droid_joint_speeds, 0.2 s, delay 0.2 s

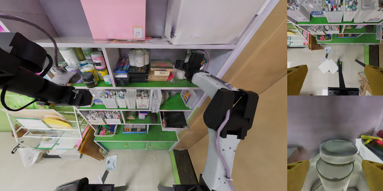R joints -4 128 118 4 7 0, 668 -307 384, 98 -19 -8, -19 -98 1, 88. L joints 13 77 98 -85 6 11, 272 286 364, 46 1 -89, 1 -100 0, 94. Camera 42 7 610, 74 0 -67, 0 -100 1

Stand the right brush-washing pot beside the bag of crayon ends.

[0.00, 0.17, 0.30, -0.15, 0.03, 0.01, 0.07, 0.00, 0.00, 0.00, 0.00, 0.00, 0.00, 0.00]
